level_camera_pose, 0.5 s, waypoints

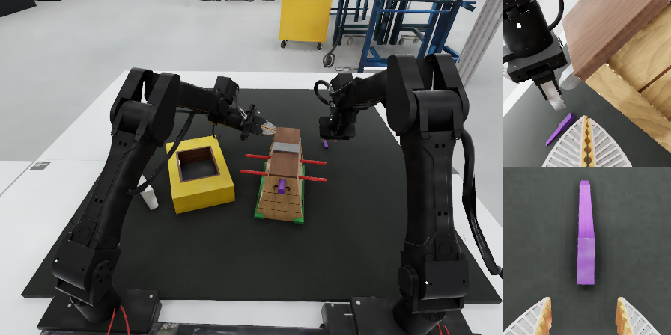R 257 509 741, 1 87 50, 100 1 -4, 33. L 65 436 677, 96 25 -15, -29 69 -67, 0. Camera 563, 0 65 76, 100 0 0
R564627435501587550600501496033 L516609419596525485471569433000

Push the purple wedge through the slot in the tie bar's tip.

R565636440502587550600500496034
